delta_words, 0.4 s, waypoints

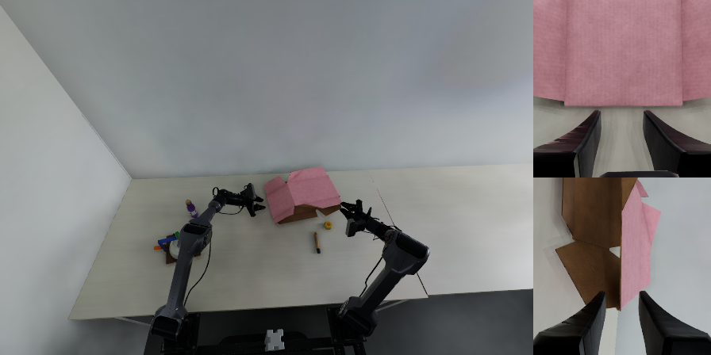R 381 866 534, -55 32 78, -9 -94 32, 30. L -10 947 601, 80 57 19, 23 1 -97, 40. Camera 987, 1 77 64, 100 -2 0

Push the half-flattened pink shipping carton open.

R left 14 down 7 away 15 tipaway 0 open 1 L right 8 down 9 away 1 tipaway 0 close 40
